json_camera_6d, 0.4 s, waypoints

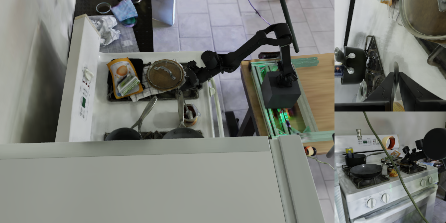R 66 -101 1457, -84 52 15, 24 9 97, 5. Camera 1301, 0 -50 -87
{"arm": {"position": [0.066, -0.101, 1.457], "rotation": [-0.489, -0.849, 0.200, 0.235, 0.093, 0.968], "gripper": 0.005}}

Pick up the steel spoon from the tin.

{"arm": {"position": [0.070, -0.102, 1.456], "rotation": [-0.450, -0.877, 0.169, 0.207, 0.081, 0.975], "gripper": 0.000}}
